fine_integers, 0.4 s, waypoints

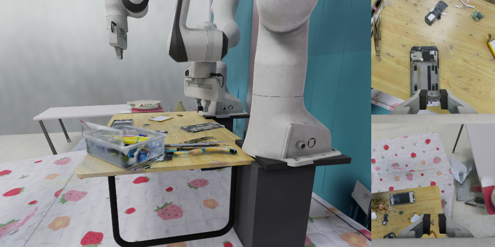R 415 -319 265, -1 0 -100, -9 -100 0, 12. L 103 -52 67, 2 0 -100, 39 -92 0, 18. Camera 297 720 198, -16 -96 -23, -99 17 0
41462,-31863,26468,31384,-1367,-218,1230,10316,-5161,6718,-30775,-6294,-351,1849

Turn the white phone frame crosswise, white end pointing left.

41461,-31869,26466,31381,-1412,-219,1501,9157,-6363,5787,-30770,-6446,75,2014
